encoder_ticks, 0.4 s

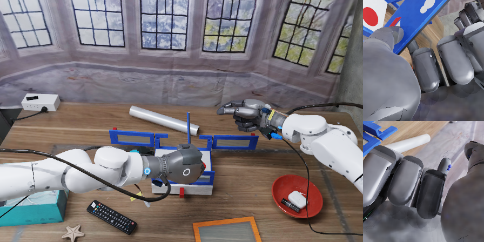R joints -15 -57 -42 -99 54 -27 9, 667 -107 288, 5 96 -28, -80 21 56, 25, tips -47 -143 236, -44 -177 234, -17 -140 136, 2 -141 135, 18 -144 125. L joints -22 62 101 -124 94 -8 4, 529 -15 218, 88 -14 -45, -6 -98 19, 5, tips -53 156 222, -54 171 222, -28 144 137, -6 148 132, 11 151 128. Camera -40 31 918, 72 -2 -69, 0 -100 3
1880,1403,1566,925,2667,1743,2156,25,-47,-143,236,-44,-177,234,-17,-140,136,2,-141,135,18,-144,125,1798,2754,3194,641,3119,1962,2093,5,-53,156,222,-54,171,222,-28,144,137,-6,148,132,11,151,128

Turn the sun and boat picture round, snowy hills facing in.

1881,1400,1565,916,2661,1748,2154,28,-47,-143,236,-44,-177,234,-17,-140,136,2,-141,135,18,-144,125,1785,2759,3191,639,3113,1943,2104,0,-53,156,223,-54,170,222,-28,144,137,-6,148,132,11,152,128
